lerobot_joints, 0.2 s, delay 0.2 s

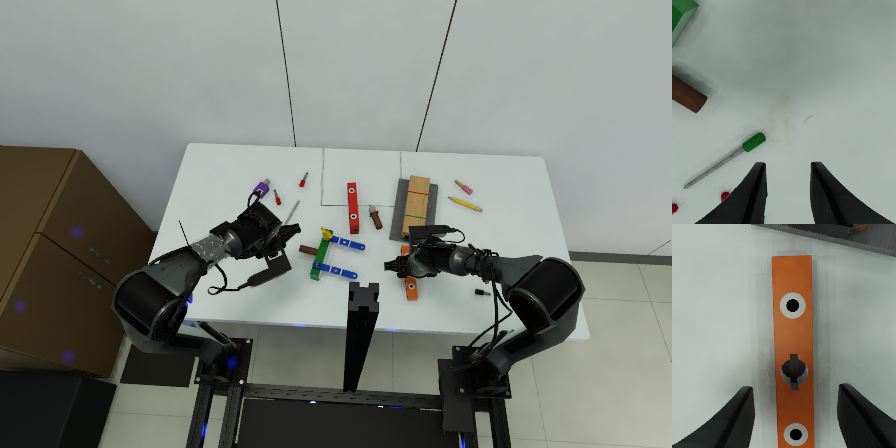R joints 41 89 -39 -20 32 53, 234 -156 59, 24 1 -97, 7 -100 0, 48. L joints -31 80 -50 16 59 111, 241 213 141, 22 13 -97, -48 88 1, 25. Camera -179 21 1016, 49 3 -87, 4 -100 -1
{"right_j1.pos": 41.2, "right_j2.pos": 89.3, "right_j3.pos": -38.6, "right_j4.pos": -20.1, "right_j5.pos": 31.6, "right_j6.pos": 53.5, "right_grip.pos": 48, "left_j1.pos": -30.6, "left_j2.pos": 79.6, "left_j3.pos": -50.3, "left_j4.pos": 16.1, "left_j5.pos": 58.6, "left_j6.pos": 111.2, "left_grip.pos": 25}

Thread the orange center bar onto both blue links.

{"right_j1.pos": 39.8, "right_j2.pos": 93.5, "right_j3.pos": -36.7, "right_j4.pos": -24.4, "right_j5.pos": 24.9, "right_j6.pos": 57.3, "right_grip.pos": 48, "left_j1.pos": -30.6, "left_j2.pos": 79.6, "left_j3.pos": -50.3, "left_j4.pos": 16.1, "left_j5.pos": 58.6, "left_j6.pos": 111.2, "left_grip.pos": 26}
